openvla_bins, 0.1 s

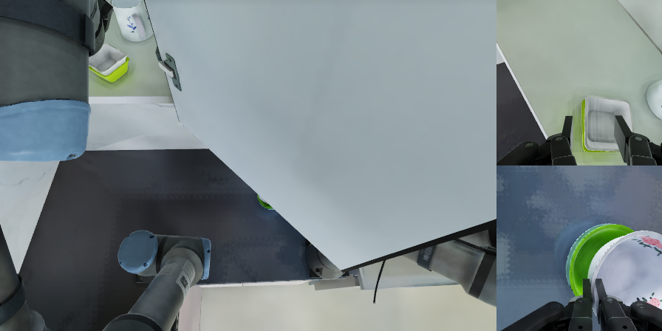R 137 86 956, -32 50 80, -94 -7 -33, 6. L -279 -191 432, -44 -12 89, 51 -85 14, 40. Camera 975, 2 -49 -87

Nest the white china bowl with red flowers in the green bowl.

128 130 131 128 128 128 0 128 128 128 128 128 128 116
